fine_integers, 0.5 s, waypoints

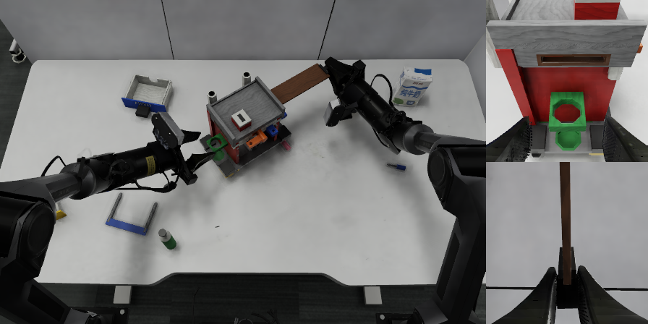R 559 -173 148, 82 58 -2, 1 1 100, 14. L 363 110 120, 50 -72 -49, -82 -57 -1, 51. Camera -14 16 840, 43 1 -90, 2 -100 0
55904,-17299,14821,8568,16653,16310,1376,36260,11039,12049,20972,-11033,12377,5100

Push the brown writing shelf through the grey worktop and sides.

55904,-17310,14817,8565,16653,16311,0,36310,11163,11540,21071,-10879,12281,4961
